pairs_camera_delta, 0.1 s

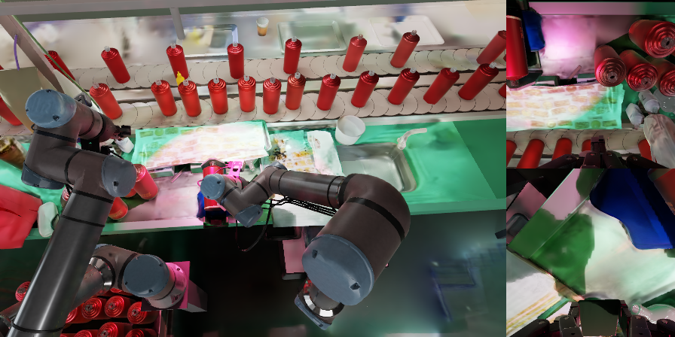R -7 73 1093, 37 6 93, -77 -54 35, 45. L -408 -100 838, -3 5 100, -100 5 -4, 0. Camera 1072, -1 -52 -86

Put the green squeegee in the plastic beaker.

R: position x=-1 y=-4 z=-6 rotation rx=+0.1 ry=-0.2 rz=+0.1 grip=-40 | L: grip=-1
